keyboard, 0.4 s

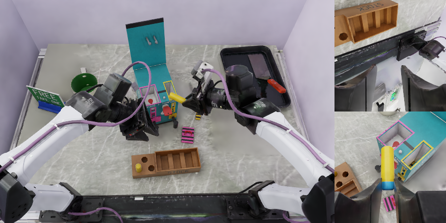R 81 725 460, -83 39 40, 43 1 90, 19. L -32 756 359, 64 75 16, 73 -66 18, 35. Camera 975, 2 87 50, 100 -3 0

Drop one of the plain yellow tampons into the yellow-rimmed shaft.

R> a25 f7 w44 k2 e29 l3 x19 L> a14 f66 s33 i13 e23 j30 x1
